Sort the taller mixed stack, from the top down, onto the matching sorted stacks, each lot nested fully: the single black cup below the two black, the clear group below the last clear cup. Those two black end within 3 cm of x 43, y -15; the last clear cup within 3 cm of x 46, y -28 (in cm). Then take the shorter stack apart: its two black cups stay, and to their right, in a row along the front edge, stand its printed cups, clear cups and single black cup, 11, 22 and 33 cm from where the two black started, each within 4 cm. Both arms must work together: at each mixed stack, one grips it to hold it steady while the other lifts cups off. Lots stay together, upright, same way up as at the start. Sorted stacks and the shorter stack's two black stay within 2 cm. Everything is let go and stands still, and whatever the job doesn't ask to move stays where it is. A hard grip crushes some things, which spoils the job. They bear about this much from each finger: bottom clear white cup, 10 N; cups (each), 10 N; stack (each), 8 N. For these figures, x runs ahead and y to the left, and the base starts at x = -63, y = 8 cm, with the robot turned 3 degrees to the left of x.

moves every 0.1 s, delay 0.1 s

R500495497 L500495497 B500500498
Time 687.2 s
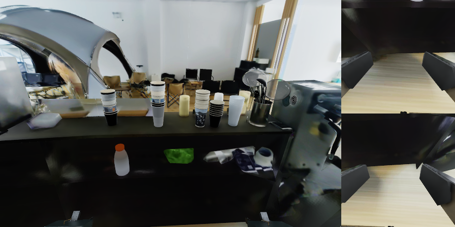C521 R604685383500564577600501499080e608645241 L399687383500566575600498502080e394645242 E500523

R499496490 L503490493
R499494489 L503489492
R499495489 L503488492
R499495489 L503488491
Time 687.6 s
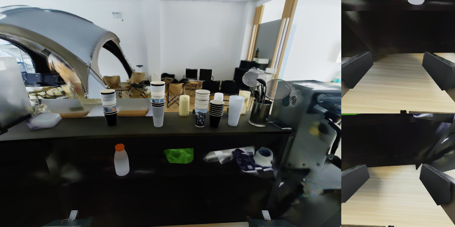C521 R603680381499563577600501499080e608645239 L398683381500566575600497502080e393645241 E500523

R500495489 L503488492
R500495489 L503488492
R500495489 L502488492
R499499492 L502493494
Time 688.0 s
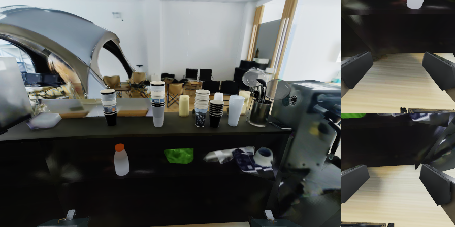C521 R603675378500564577600501499080e608645237 L398678378500566575600497502080e393645239 E500523

R499499492 L503493495
R499496489 L503490493
R499495489 L502488492
R499495490 L502488492
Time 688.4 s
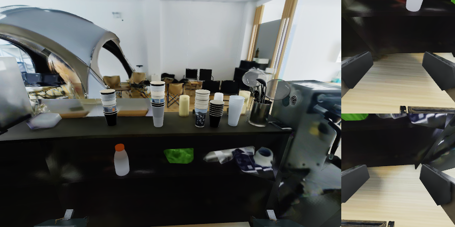C521 R603671375500564577600501499080e609645235 L398674375500566575600497502080e393645237 E500523

R500495489 L503489492
R500495489 L503489491
R500494489 L502488491
R499494490 L502488492
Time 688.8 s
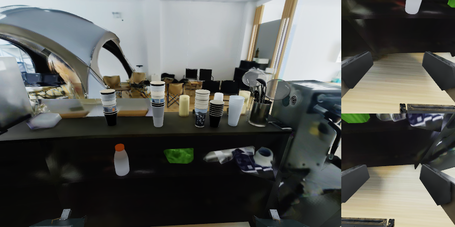C521 R603666372500564577600501499080e609644233 L399669372500566575600497502080e392645235 E500523

R499499493 L503493495
R499498492 L503492495
R500496490 L502489492
R500493489 L502486491
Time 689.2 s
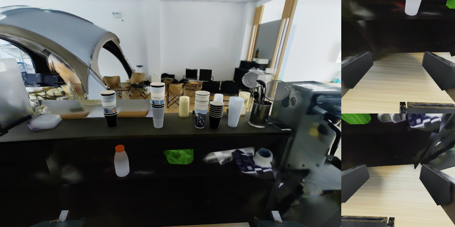C522 R601670367500564577600501499080e607649229 L397674368500566575600497502080e390649231 E500523

R499493489 L502487491
R499493489 L502487491
R500493489 L502487491
R499493488 L502487491
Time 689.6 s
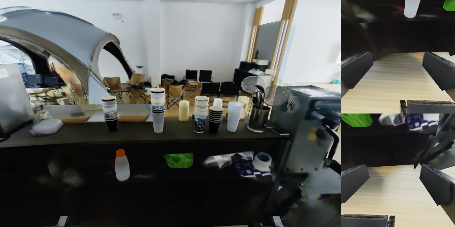C522 R603673364500563577600501498080e608648225 L398676366501566575600498501080e391649228 E500523

R499493488 L502487491
R500498492 L502491494
R499497492 L502491494
R499495490 L502489492e495481491
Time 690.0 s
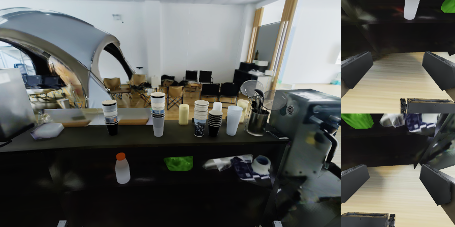C522 R604676361500564577600501499080e609648221 L399679362501566575600498501080e392648223 E500523

R500493489 L502486491e494478491
R500493489 L502487492
R499493488 L502487492
R499493488 L502487491
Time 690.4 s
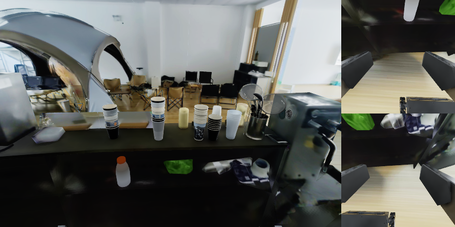C522 R605679356500564577600501499080e611648215 L400682356500566575600498502080e393648216 E500523

R499493488 L502486491
R499493489e494479490 L502486491
R499498492e493488493 L502491494
R500498491 L502492494
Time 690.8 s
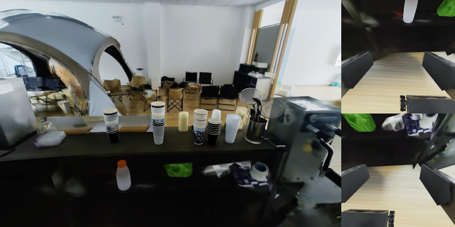C523 R604685359499563577600501501080e611650218 L399688357500566575600498503080e393650217 E500523

R500495489 L502489493
R499493488 L502486492
R499493489 L502487491
R499493489 L502487491
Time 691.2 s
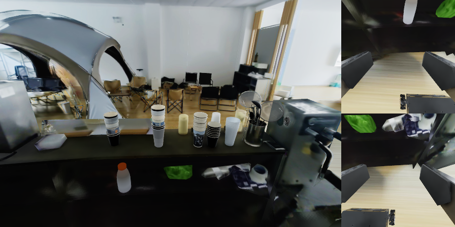C521 R606686354500564577600501499080e610648212 L400688355501566575600498501080e390648215 E500523

R499493488 L502487491
R499493488 L502487491e495478492
R499493488 L502487491e494478492
R500497491 L502491494
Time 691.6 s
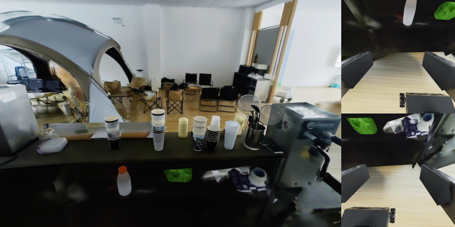C522 R606686350500564577600501500080e611646209 L400689349500566575600498502080e391645209 E500523

R499502495 L502496497
R499505496e494500498 L502499499
R500505496e494500498 L502499499
R500506496 L503499499e506500499
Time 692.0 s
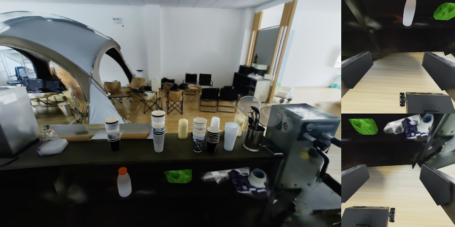C522 R604686349500564577600501499080e608645207 L398689350501566575600498501080e384643210 E500523

R499506496 L503499499e508501499
R499503498 L501499500
hold
Le506501499
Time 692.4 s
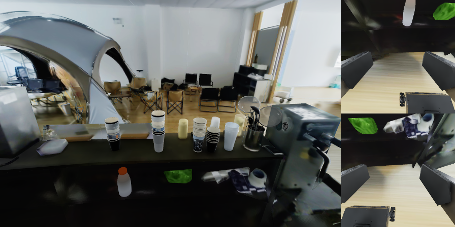C522 R603687349500564577600501499080e607645207 L399689349501566575600498501080e384643210 E500523

Le506500499
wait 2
R499498502e502500502
R494492510501498502500e508502510
R487483521502495504500e516504520
R482473530503493504500e524505532
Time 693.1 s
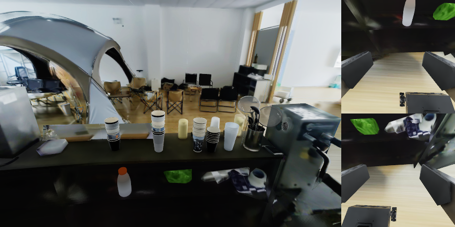C522 R601685351497564577600504501080e610645210 L399689349501566575600498501080e384643210 E500523

R478466536503492505500e530503541
R477458539503491505500e536500551
R478453538502489503500e542494557
R481448538501488501500e546486564
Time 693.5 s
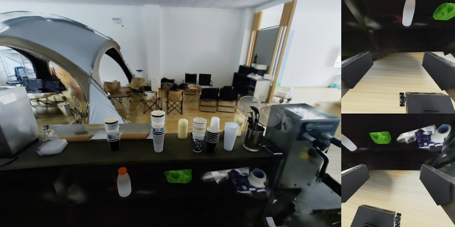C522 R591670366482561577598511515080e623645228 L399689349501566575600498501080e384643210 E500523

R488444535500489500500e548477567
R496441529499489498500e551465566
R506440523497491496500e551454562
R517439518496494494500e549445556
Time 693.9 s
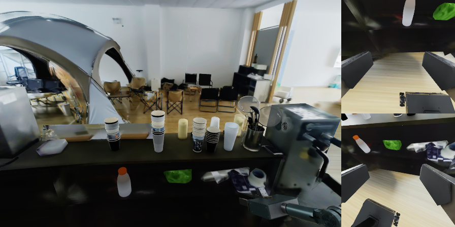C522 R586648378469563571594512531080e644634254 L399689349501566575600498501080e384643210 E500523

R529438512495497492500e548435547
R540437505494500491500e545429535
R549436499495504491500e540427521
R555434492495507491500e537426509
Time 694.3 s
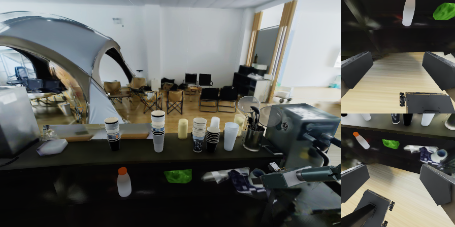C522 R599623380473573563594506533080e664607271 L399689349501566575600498501080e384643210 E500523

R557438484494509493500e531429497
R557439479495511495500e526435487
R556441474495512496500e522441480
R551445472497512497500e517450475
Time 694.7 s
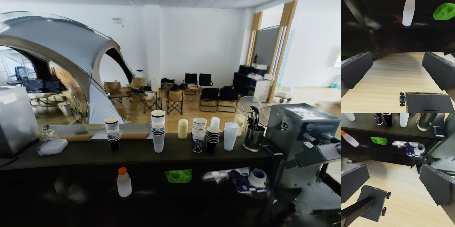C522 R622597372488581558598500520080e677579270 L399689349501566575600498501080e384643210 E500523

R546454469497512498500e514460471
R537462470497511500500e509469473
R529470474498509501500e507478476
R520478481500506501500e505486481
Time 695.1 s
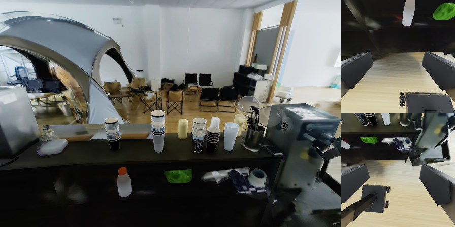C522 R639580359499584554600499504080e682563260 L399689349501566575600498501080e384643210 E500523

R512487488500504501500e503492488
R505496495e501496496
hold
hold
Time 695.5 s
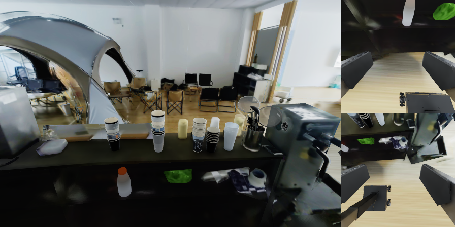C522 R644575354501584554600500498080e683559254 L399689349501566575600498501080e385643210 E500523

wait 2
L502501500e501500501
L509505501e503502503
L518510503e506504506
L527513505499500500500e510505510
L536513507e513507513
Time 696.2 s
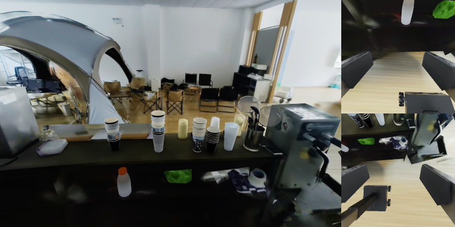C522 R644575354501584554600500498080e683559254 L404692350500566575600498501080e386644211 E500523

L546512509e516508515
L556510509502501500500e518508517
L564504510504503500500e519507518
L572498511505504500500e520507521
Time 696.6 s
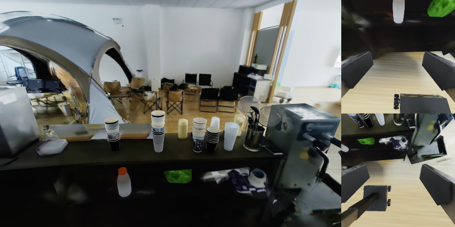C522 R644575354501584554600500498080e683559254 L424697353500565576600499501080e393648218 E500523

L580490510507505500500e522506523
L584481509510507500500e523505523
L591475506512509499500e524504523
L591467502514509499500e524502523
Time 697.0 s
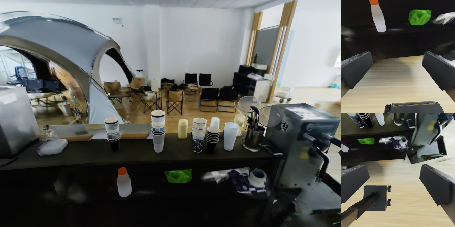C522 R644575354501584554600500498080e683559254 L459692356507555583600499492080e403650227 E500523

L593460496515510498500e524501524
L590455491516511497500e523500523
L586454486516511497500e522499522
L577455481515511497500e520498519
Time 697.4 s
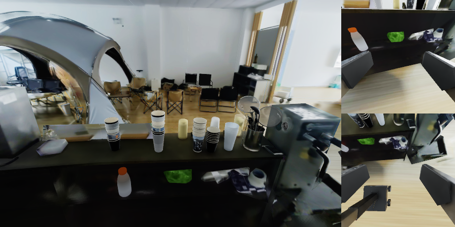C522 R644575354501584554600500498080e683559254 L498675354522534591597499477080e413651236 E500523

L568458478514511496500e518497516
L559463477513510496500e515497514
L547469479511508497500e513497512
L534477483507506498500e509497509
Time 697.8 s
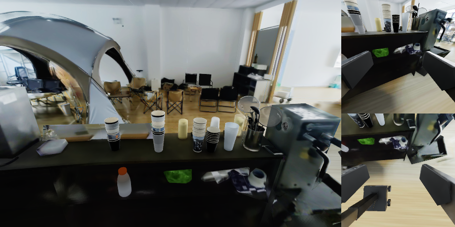C522 R644575354501584554600500498080e683559254 L526658344537513592593500462080e420650243 E500523

L518488490504504499500e505498505
L507495497e502499502
hold
hold
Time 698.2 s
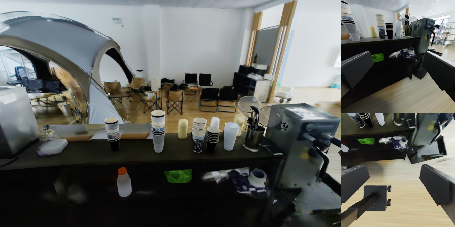C522 R644575354501584554600500498080e683559255 L533653340542508590591501458080e422649245 E500523

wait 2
B504503500
B508505500
B513507500
B516509500
B517510500
B517510500
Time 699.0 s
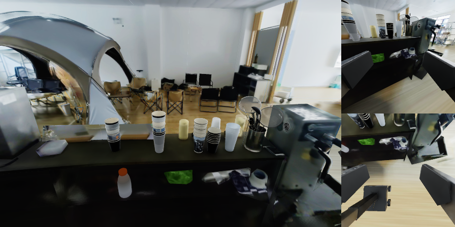C522 R643577350501584554600500498080e681561251 L531654337542508590591501458080e420651241 E500523

B517510500
B517510500
B517510500
B517510500
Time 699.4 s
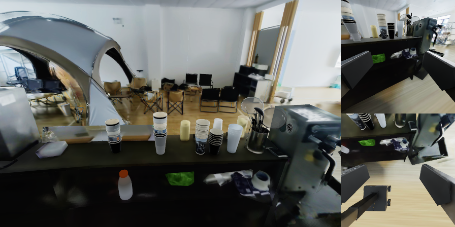C523 R645578353501584554600500498080e683562254 L533656340542508590591501458080e422652245 E500523

B517510500
B517510500
B517510500
B517510500
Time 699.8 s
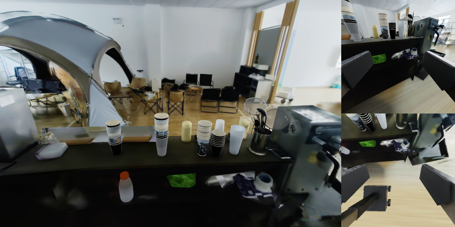C522 R645577355501584554600500499080e684561256 L533655340541508591591501459080e423651244 E500523

B517510500
B517510500
B517510500
B517510500
